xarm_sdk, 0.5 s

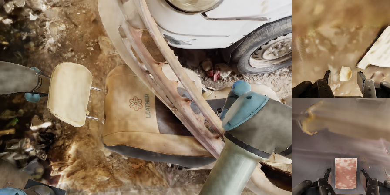R 664 -379 172, 2 -15 -99, -42 90 -14, 57. L 563 564 25, 0 -50 -86, 100 0 0, 52. Camera 140 -53 1259, 42 12 -90, 27 -96 0
right.set_servo_cartesian([664.4, -379.0, 172.3, -171.8, -2.3, -155.2])
right.set_gripper_position(557)
left.set_servo_cartesian([563.2, 564.2, 24.8, -179.9, 30.3, 90.1])
left.set_gripper_position(506)

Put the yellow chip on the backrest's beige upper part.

right.set_servo_cartesian([662.8, -375.4, 198.0, -171.8, -2.3, -155.2])
right.set_gripper_position(616)
left.set_servo_cartesian([563.2, 564.3, 22.1, -179.8, 30.3, 90.1])
left.set_gripper_position(89)
